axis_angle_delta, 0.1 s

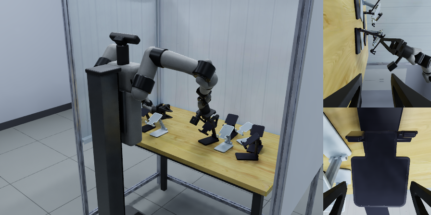R 398 -256 114, 42 -11 -90, 25 97 -1, 83. L 416 46 88, 10 -100 1, -1 1 100, 38. Camera -1053 -1133 821, 71 61 -34, 65 -76 0

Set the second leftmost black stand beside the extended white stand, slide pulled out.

right position: 0.3 0.0 -0.4; rotation: 0.60 -0.79 0.13 0.6; gripper: 8.5
left position: 0.0 0.0 0.0; gripper: 3.8
